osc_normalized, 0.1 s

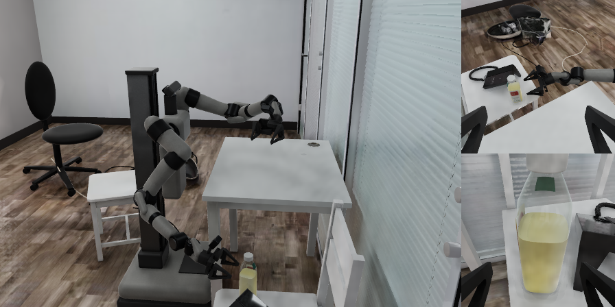R 370 -529 -207, 94 -25 -22, -25 -97 1, 81. L 465 -246 225, -42 -78 -46, -88 48 -1, 90. Base. Camera 489 -1826 740, -9 93 -34, 100 10 0

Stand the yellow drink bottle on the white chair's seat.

[-0.011, 0.002, 0.015, 0.000, 0.000, 0.000, -0.82, 0.000, 0.000, 0.000, 0.000, 0.000, 0.000, -1.00, 0.000, 0.000, 0.000]
